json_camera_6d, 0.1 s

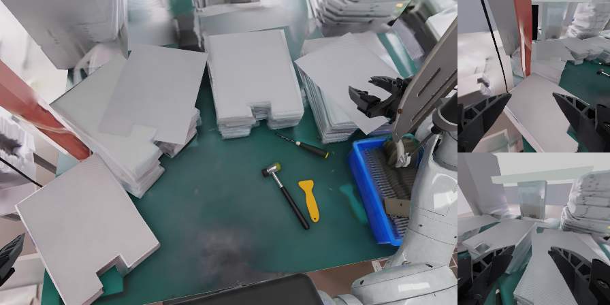R 344 -169 695, -47 -62 63, 88 -42 24, 66. L -439 160 517, 12 -48 87, 99 16 -5, 79. Camera 790, 0 -41 -91
{"right": {"position": [0.344, -0.169, 0.695], "rotation": [-0.118, -0.665, -0.737, 0.877, -0.419, 0.237], "gripper": 0.066}, "left": {"position": [-0.439, 0.160, 0.517], "rotation": [0.112, -0.861, -0.497, 0.986, 0.159, -0.052], "gripper": 0.079}}

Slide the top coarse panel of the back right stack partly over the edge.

{"right": {"position": [0.368, -0.159, 0.710], "rotation": [-0.092, -0.713, -0.695, 0.921, -0.326, 0.213], "gripper": 0.053}, "left": {"position": [-0.439, 0.160, 0.517], "rotation": [0.112, -0.861, -0.497, 0.986, 0.159, -0.052], "gripper": 0.079}}
